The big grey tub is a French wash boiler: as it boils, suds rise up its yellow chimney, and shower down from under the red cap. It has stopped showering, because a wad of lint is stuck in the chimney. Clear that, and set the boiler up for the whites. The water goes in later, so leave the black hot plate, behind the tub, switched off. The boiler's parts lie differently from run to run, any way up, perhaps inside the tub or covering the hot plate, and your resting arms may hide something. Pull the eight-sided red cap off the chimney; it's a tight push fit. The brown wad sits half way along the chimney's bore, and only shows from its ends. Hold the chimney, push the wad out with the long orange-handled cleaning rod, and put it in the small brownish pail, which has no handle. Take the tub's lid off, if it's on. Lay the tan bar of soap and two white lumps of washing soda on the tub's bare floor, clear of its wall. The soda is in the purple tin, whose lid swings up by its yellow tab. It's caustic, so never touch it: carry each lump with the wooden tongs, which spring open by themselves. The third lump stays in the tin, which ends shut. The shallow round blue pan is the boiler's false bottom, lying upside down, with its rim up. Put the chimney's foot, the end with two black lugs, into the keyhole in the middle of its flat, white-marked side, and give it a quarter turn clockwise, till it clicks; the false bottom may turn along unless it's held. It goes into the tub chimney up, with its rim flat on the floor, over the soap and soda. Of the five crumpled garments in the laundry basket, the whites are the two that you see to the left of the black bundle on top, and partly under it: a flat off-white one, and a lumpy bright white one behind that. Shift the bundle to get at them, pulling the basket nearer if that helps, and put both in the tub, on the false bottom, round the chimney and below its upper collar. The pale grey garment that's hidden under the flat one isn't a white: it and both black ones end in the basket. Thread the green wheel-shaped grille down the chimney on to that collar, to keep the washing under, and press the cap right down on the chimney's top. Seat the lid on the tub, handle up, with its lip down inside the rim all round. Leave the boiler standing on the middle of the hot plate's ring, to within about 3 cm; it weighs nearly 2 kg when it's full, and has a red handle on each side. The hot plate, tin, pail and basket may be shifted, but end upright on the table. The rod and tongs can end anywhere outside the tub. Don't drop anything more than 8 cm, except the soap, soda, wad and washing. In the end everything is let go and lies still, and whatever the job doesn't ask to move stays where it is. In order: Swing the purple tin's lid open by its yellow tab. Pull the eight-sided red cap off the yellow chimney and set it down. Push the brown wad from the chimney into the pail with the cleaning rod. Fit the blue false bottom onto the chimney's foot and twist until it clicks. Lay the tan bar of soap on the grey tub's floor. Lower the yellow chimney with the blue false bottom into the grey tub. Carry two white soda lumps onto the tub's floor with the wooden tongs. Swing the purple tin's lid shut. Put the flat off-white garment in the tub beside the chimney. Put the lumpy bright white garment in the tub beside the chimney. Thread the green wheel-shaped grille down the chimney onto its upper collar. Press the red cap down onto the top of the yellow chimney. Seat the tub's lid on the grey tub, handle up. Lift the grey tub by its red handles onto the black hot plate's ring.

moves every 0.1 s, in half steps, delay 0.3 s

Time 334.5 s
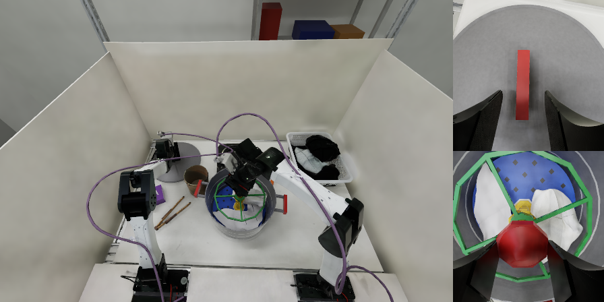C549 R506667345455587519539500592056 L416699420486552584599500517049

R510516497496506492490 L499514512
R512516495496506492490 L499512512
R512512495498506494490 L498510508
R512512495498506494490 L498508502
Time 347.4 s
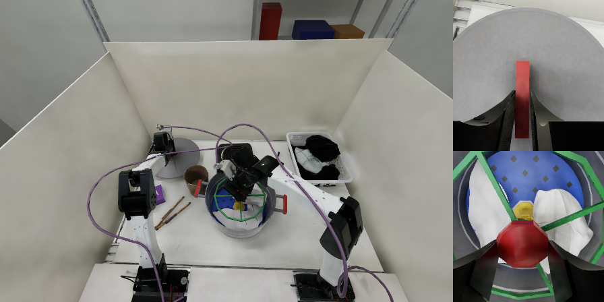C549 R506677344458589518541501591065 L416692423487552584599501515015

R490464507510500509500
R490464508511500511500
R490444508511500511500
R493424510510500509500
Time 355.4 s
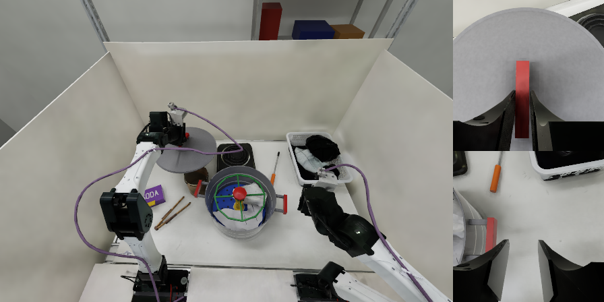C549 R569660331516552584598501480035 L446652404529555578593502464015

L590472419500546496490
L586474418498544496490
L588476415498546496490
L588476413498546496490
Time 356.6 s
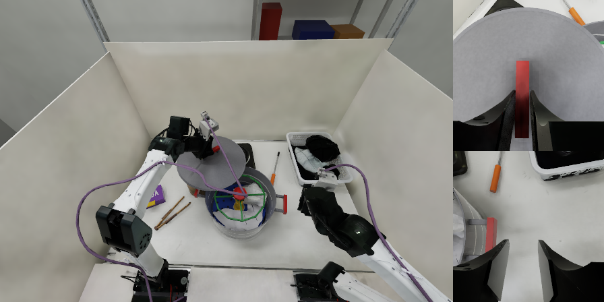C549 R569660331516552584598501480035 L481646378566555551560502420015

L569488398494548494490
L561490405494546494490
L565492401494548494490
L565494397494550492490
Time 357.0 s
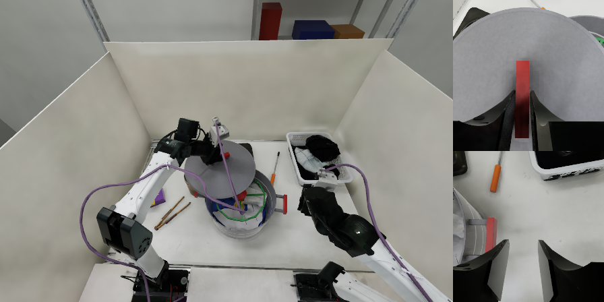C549 R569660331516552584598501480035 L491646369574555538544503410015

L555492405494546492490
L551496407494546492490
L544498414492542492490
L538500422492538494490
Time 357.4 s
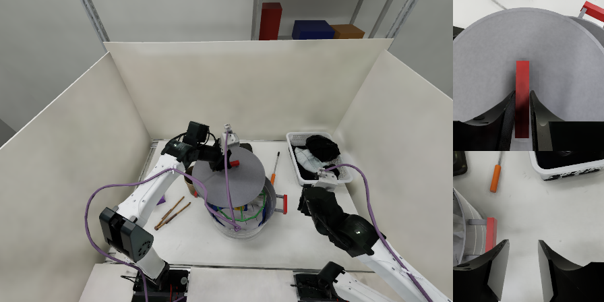C549 R569660331516552584598501480035 L501646359580555524527503404015

L530502430490532495490
L521510441488526495490
L514518451488520495490
L510524457488518495490
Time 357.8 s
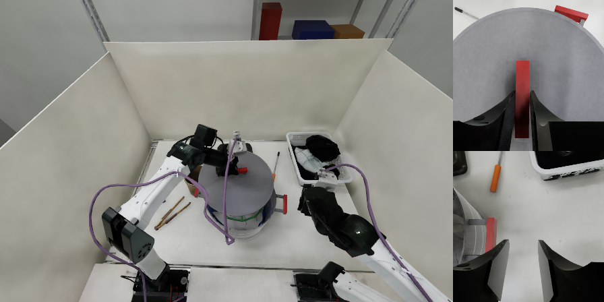C549 R569660331516552584598501480035 L507646352583554513512505401015

L512518459490516495490
L514500463494516492490
L514494465495516490490
L512496467495514490490
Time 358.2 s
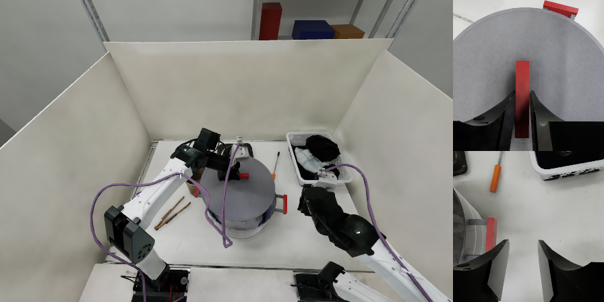C549 R569660331516552584598501480035 L508651349583556507507502400015

L508502468493514490490
L508496468493512490490
L508486468493512490490
L508480468495512490490
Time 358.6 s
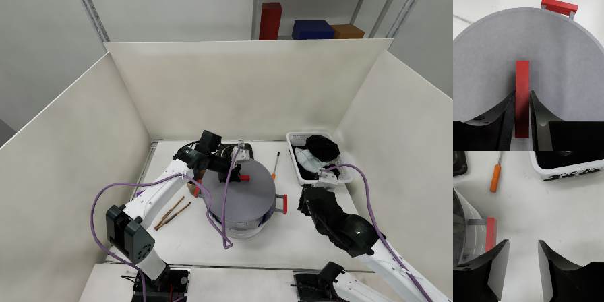C549 R569660331516552584598501480035 L509653349583556506506502400015

L508478468495512490490
L506478466493512490490
L506478466493512490490
L506480468493512490490
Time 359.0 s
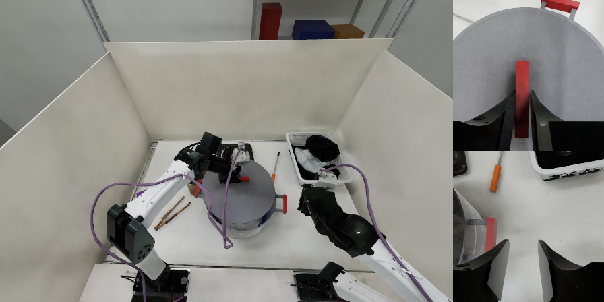C549 R569660331516552584598501480035 L509655349583556506506502400015

L505488472494510494490
L503498480494508496490
L499506488494504500490
L498510494
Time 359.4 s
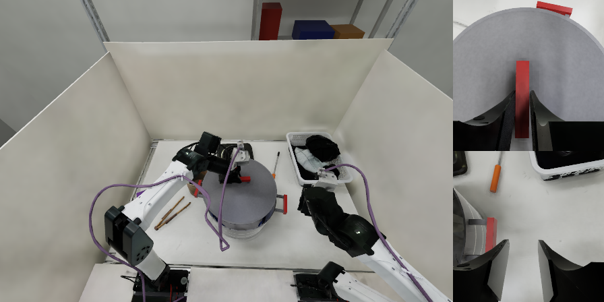C549 R569660331516552584598501480035 L510652347585553504503502400015

L498510500
L498508502
L498506504
L498504504
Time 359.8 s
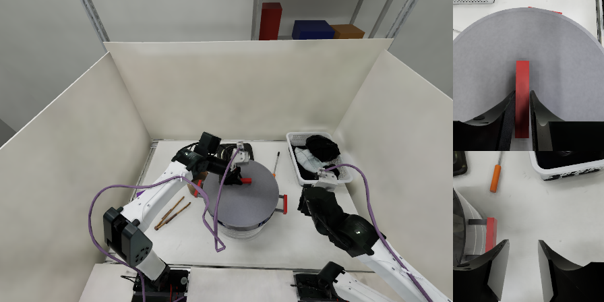C549 R569660331516552584598501480035 L510651344586552500500500400015

L500504504
L500504504
L500504504
L500504504
L500504504
L500504504
L500504504
L500504504
L502516502
L502528500
L504536498
L508532498
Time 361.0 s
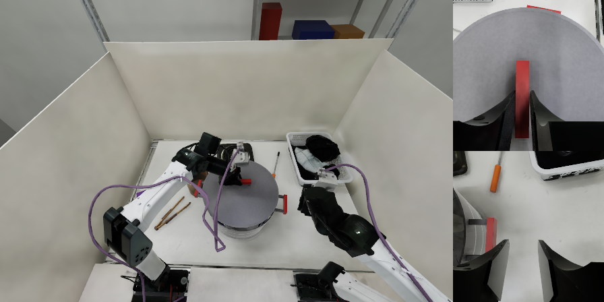C549 R569660331516552584598501480035 L510652344585552500500500400015

L510510501506498498490
L508500506510498495490
L506496508510496495490
L504494508508496496490
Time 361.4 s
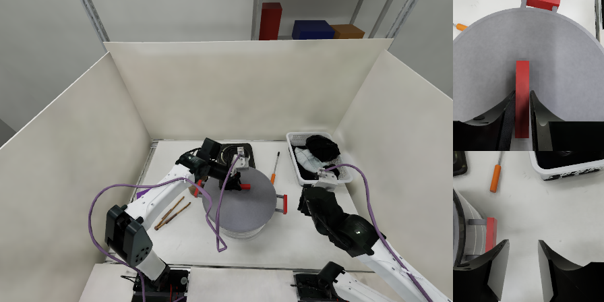C549 R569660331516552584598501480035 L510660342584554497499496400015

L502496504506496496490
L500498502
L500500500
L498504500
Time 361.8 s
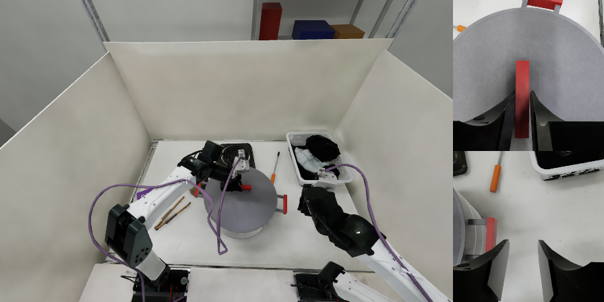C549 R569660331516552584598501480035 L511662343585553498499498400015

L500510500
L500510500
L498508500
L498506498
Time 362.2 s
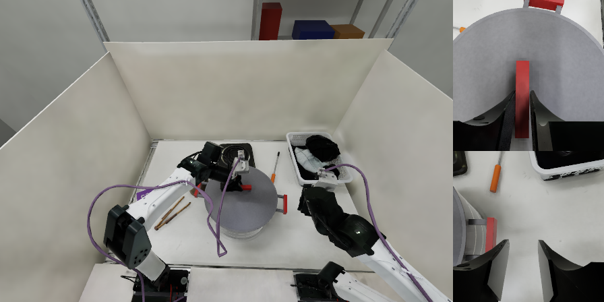C549 R569660331516552584598501480035 L511662343585552499499500400015

L498508498
L498506498
L498506498
L498506498
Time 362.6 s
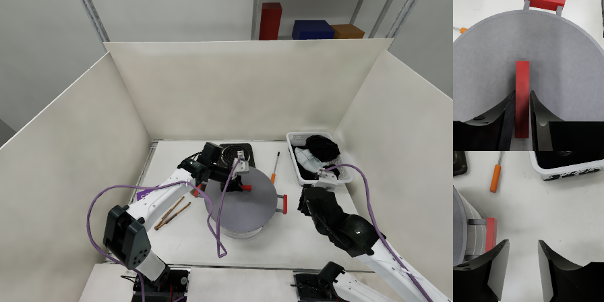C549 R569660331516552584598501480035 L511662343586552500499500400015

L498506498
L498506498
L498506498
L498506498
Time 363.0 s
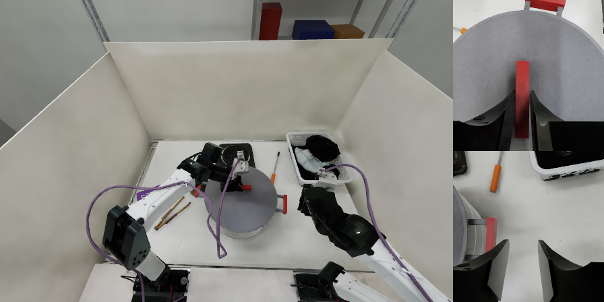C549 R569660331516552584598501480035 L511662343586551500500500400015

L496506498
L496506498
L496506498
R494502502 L498502498498500504526
R490504505 L498496498498500504526
R486504505 L498496500498500504523
R486504507502502500500 L496494502
R484502509 L494468504
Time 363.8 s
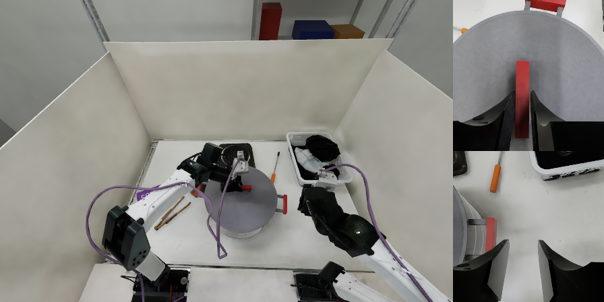C549 R569660331516552584598501480035 L512662343586551500500500400026

R484500509508502502500 L492444504
R485500511508504502500 L488414507502500500494
R483500511508504502500 L484400509502498500494
R483498511508504504500 L465426512500484502500
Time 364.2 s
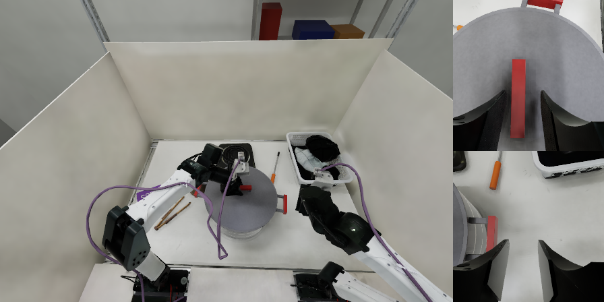C549 R568662332517554583598499481035 L511662342585552499500499400039

R483500513508504504500 L447460515496472504500
R481500511510504503500 L427496520494456506500
R481502511510504501500 L419508520496446504500
R478502509510504501500 L423512522500442500500
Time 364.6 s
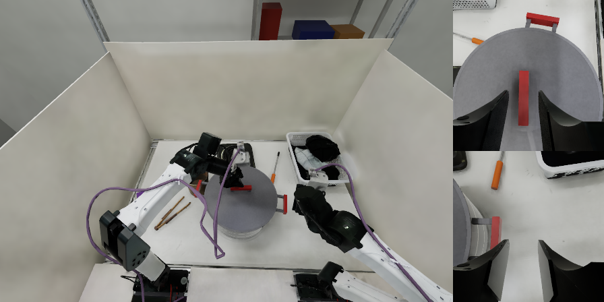C549 R566663333517553583598498481035 L511648343586550503502503400034

R481502511510504503500 L431506530504442498500
R481502511510504503500 L438502539506440496500
R480502509508504504500 L440504545506438496500
R478502509508504504500 L440510547506436496500
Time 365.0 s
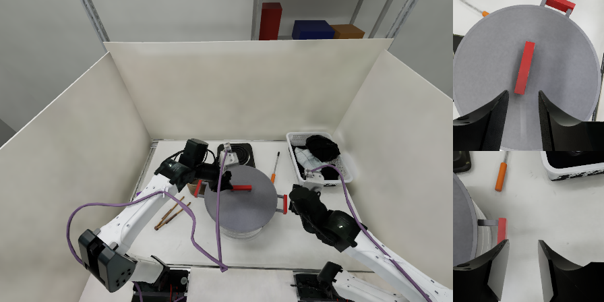C549 R563664334517552584598497482035 L499650342582553520524500403034

R478502509508504504500 L436512549506436496500
R480500509510506503500 L435514553508436494500
R484500507510506503500 L433516555508434494500
R486502507508504502500 L433520555508434496500
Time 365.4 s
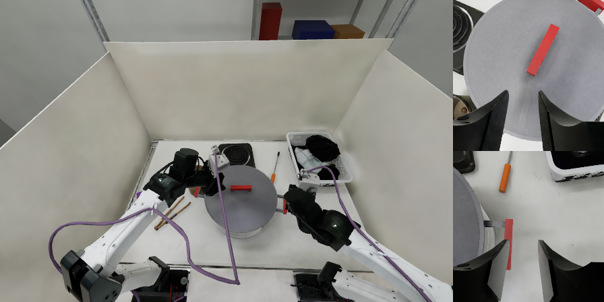C549 R560665335517551585598498482035 L491653343574553541549500413034

R488500505508504502500 L431520556508434496500
R488500505508504502500 L429522554510434495500
R488500505508504502500 L427524552510436495500
R492500502506504504500 L442512545510450495500
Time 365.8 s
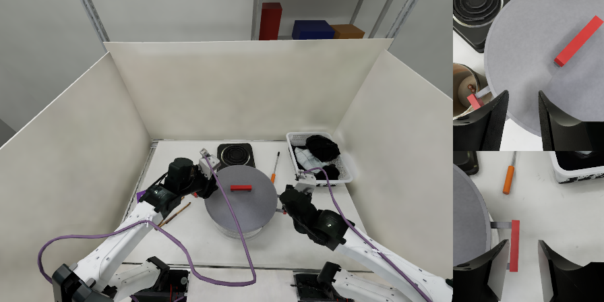C549 R558666336517549585598498481035 L482658347560552561571500430034

R492500502506504504500 L446506543512454495500
R492500502506504502500 L448504541512458495500
R492500502506504502500 L448508537512460497500
R492502502506504502500 L456504532510466497500
